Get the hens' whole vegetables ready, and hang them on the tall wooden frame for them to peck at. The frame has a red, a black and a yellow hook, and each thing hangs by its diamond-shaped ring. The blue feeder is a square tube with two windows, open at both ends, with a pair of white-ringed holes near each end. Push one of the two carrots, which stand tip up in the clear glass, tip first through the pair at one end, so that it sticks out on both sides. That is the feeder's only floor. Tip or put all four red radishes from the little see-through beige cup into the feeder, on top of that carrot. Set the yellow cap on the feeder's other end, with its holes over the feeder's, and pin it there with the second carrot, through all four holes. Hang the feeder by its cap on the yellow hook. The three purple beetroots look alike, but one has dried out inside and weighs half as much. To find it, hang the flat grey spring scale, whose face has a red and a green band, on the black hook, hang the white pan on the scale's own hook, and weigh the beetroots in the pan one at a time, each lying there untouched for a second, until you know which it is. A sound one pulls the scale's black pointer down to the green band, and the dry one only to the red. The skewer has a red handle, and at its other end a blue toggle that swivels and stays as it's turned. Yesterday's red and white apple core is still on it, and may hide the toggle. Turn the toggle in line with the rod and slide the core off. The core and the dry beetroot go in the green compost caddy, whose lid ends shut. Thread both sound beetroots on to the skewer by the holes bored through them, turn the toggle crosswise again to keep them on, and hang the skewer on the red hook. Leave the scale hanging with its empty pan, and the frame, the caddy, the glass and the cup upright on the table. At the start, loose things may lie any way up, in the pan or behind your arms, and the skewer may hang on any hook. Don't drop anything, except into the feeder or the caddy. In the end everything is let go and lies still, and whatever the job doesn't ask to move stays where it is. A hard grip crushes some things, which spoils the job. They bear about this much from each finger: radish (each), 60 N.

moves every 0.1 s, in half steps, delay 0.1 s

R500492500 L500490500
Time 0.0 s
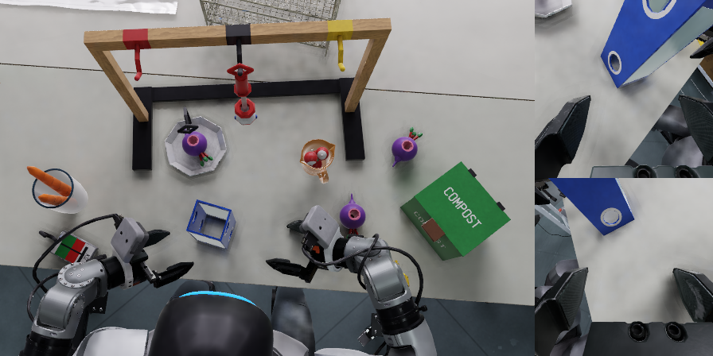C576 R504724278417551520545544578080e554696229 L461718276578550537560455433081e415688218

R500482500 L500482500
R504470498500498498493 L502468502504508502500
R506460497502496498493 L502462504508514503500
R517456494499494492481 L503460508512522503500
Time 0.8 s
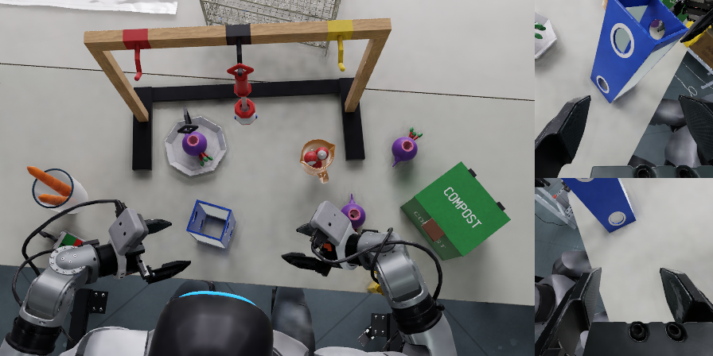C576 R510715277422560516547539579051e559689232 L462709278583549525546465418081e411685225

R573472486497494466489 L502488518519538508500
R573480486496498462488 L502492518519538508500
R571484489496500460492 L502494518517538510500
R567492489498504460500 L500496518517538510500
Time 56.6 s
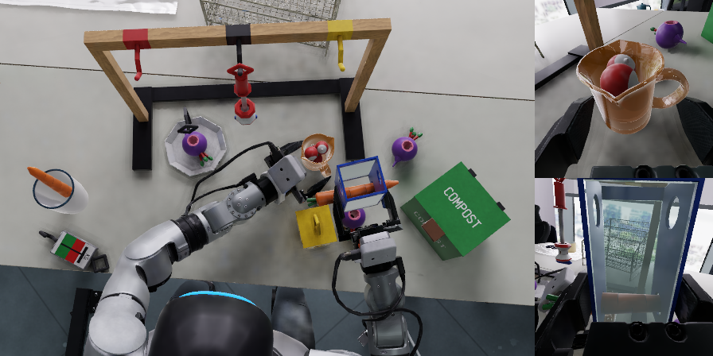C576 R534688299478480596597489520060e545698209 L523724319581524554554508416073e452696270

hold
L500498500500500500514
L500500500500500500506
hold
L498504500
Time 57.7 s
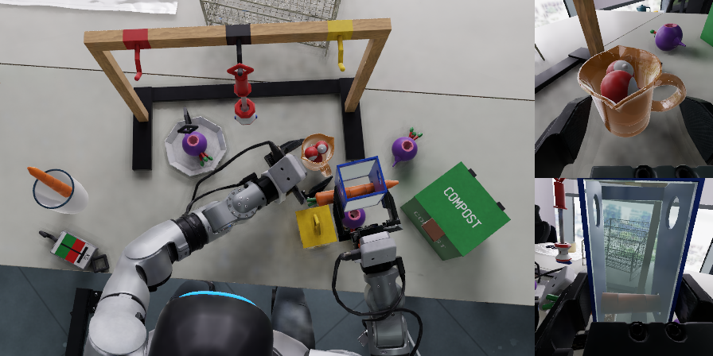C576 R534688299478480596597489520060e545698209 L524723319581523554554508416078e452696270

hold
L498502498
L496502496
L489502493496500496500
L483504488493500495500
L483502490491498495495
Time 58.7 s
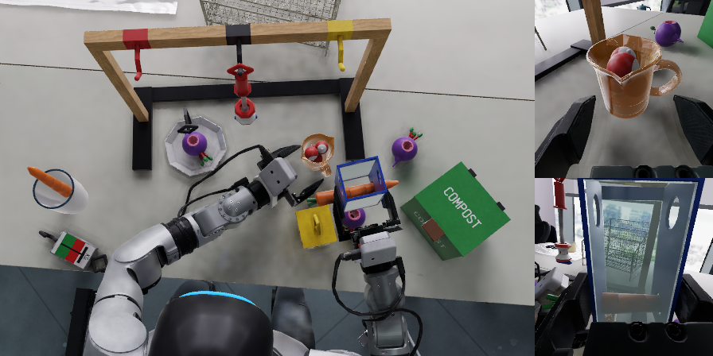C576 R534688299478480596597489520060e545698209 L520724317581524554555503416070e447697269

L493500507496498496500
L493500507
L493500507
L499500506
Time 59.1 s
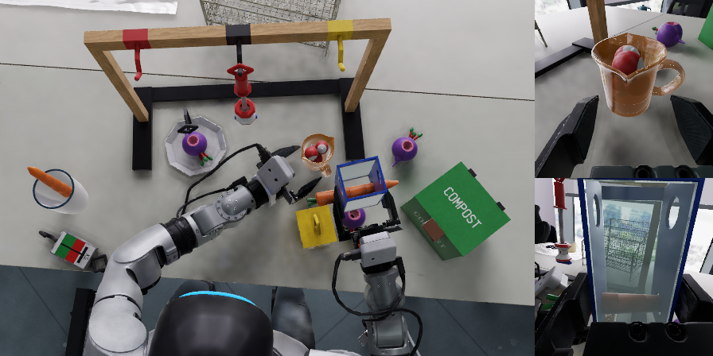C576 R534688299478480596597489520060e545698209 L519724317581524554555500417065e447697269

L503500510498498498500
L510500515498496498500
L522496516500496498500
L522494520
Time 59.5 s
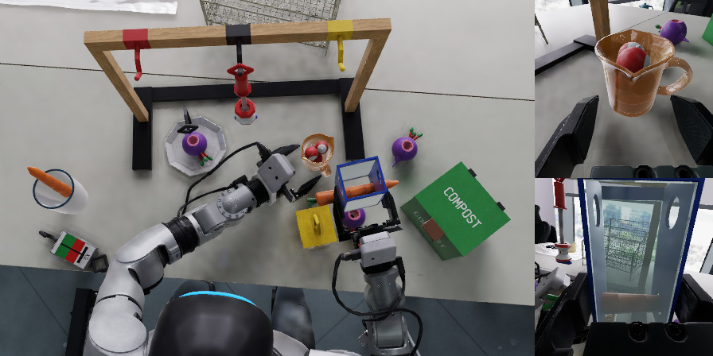C576 R534688299478480596597489520060e545698209 L519725318580525554556499417065e448697269

L520496522502494498500
L518498522
L516498520
L512498515500498500500
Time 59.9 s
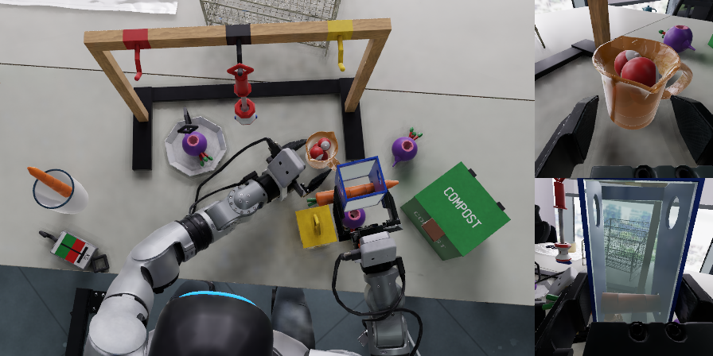C576 R534688299478480596597489520060e545698209 L524725321579524556558499419065e455696269

L509498513
L513496511500498500500
L515496512
L509496509
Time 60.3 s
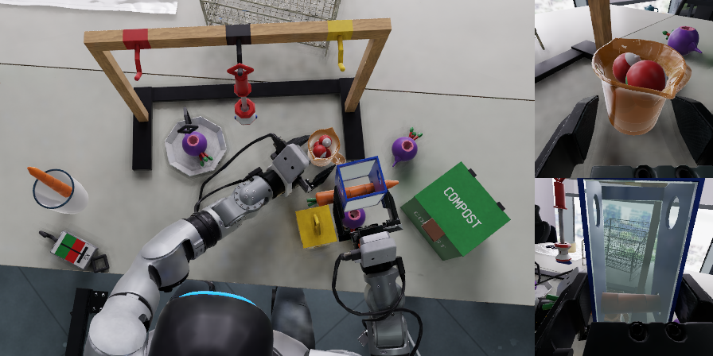C576 R534688299478480596597489520060e545698209 L526725323578524557559499419065e459695270

L505496510
L509496507502498500500
L507496507
L504496504
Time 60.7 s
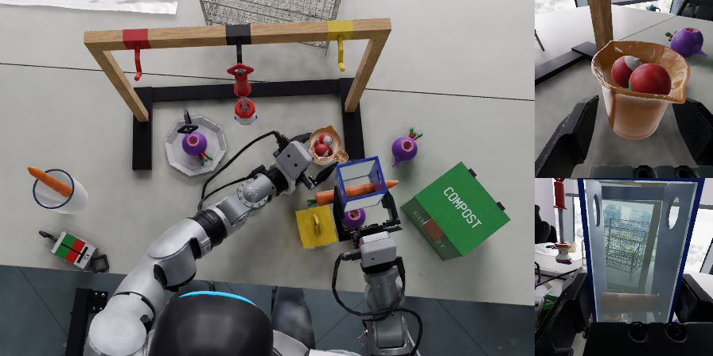C576 R534688299478480596597489520060e545698209 L527725324578524558560498420065e462694270

L502494502
L502494502
L502494502
L502494502
L502494502
hold
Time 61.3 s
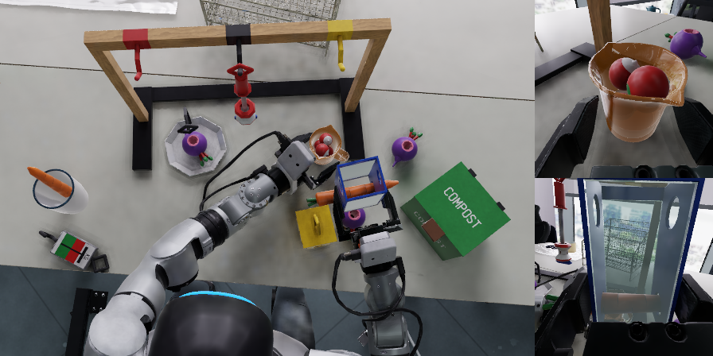C576 R534688299478480596597489520060e545698209 L528725324578524558560499420065e462694270

hold
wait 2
L500500500500504500500
L500500500500506500500
L498502502498510500500
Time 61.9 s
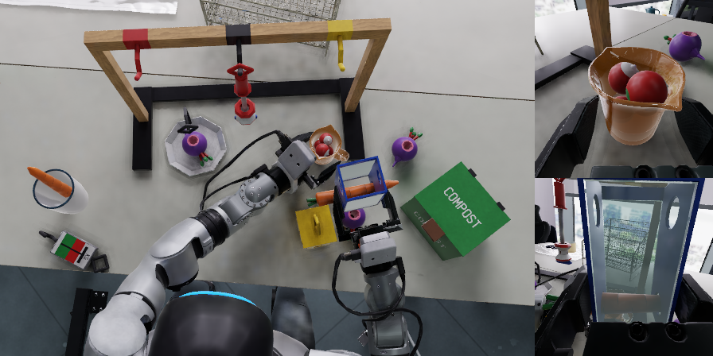C576 R534688299478480596597489520060e545698209 L528724324578523558560499420065e462693270

L496502502498514502500
L496502502498516502500
L500500500498518502500
L498502502498512500500
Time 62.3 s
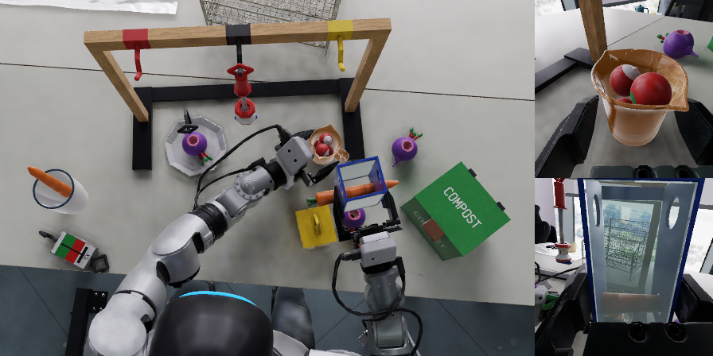C576 R534688299478480596597489520060e545698209 L528724325583524550552500414065e464692271

L498502500496510500500
L496504500
hold
L496504500
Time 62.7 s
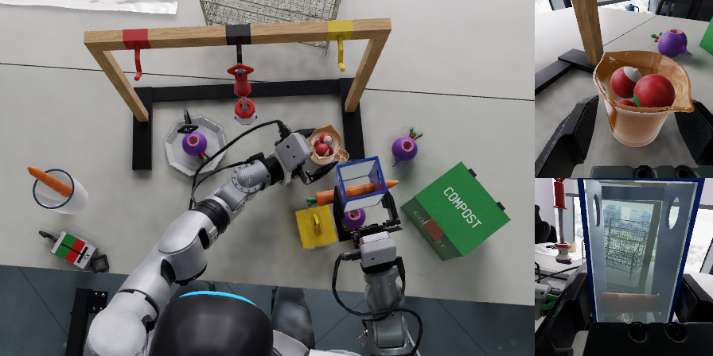C576 R534688299478480596597489520060e545698209 L528723325586525545547499412065e466690272

hold
L504500498500500500460
L500506498500500500460
L498506500500500500460
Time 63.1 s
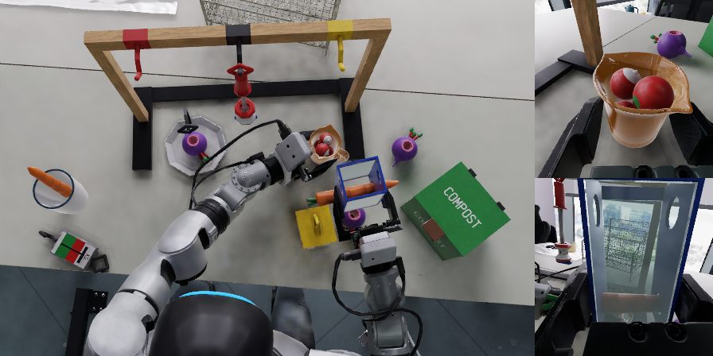C576 R534688299478480596597489520060e545698209 L528723325586524545546499411055e466690272

L496506500498498502460
L494506503498498502460e490504501
L502504496
L500504498
